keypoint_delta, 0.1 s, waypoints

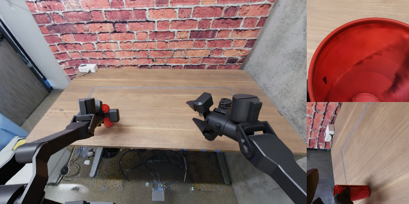R 146 393 315, -52 41 75, 40 89 -21, 86. L -270 535 426, -6 60 80, 100 0 8, 66. Camera 637, -1 73 69, 100 1 0

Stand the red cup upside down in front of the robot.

R495506498501489501486494501 L500500500495501499507501500
